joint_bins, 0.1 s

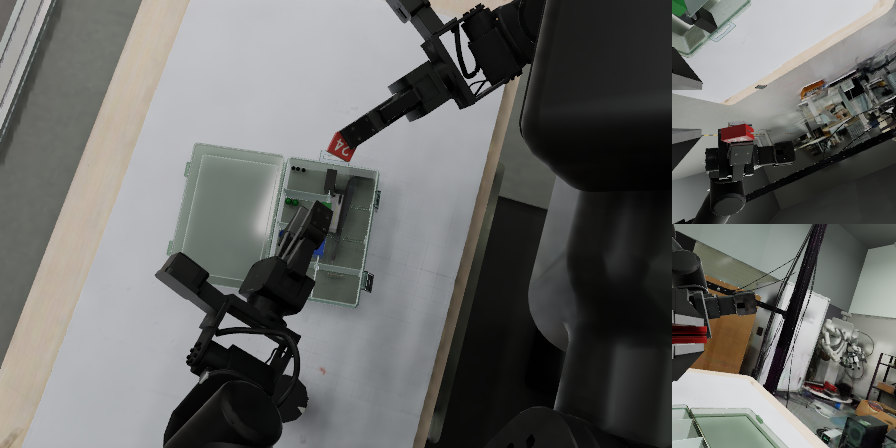R joints 36 -24 7 -108 -72 22 39, 249 -102 193, 63 78 -1, 23 -19 -95, 14. L joints -32 47 -74 -92 81 25 -42, 268 10 176, -14 -97 -18, -47 -10 88, 31. Camera 176 216 1103, 7 -22 -97, -96 -29 0

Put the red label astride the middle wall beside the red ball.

126 131 130 131 128 128 131 20 130 127 129 130 131 127 125 77
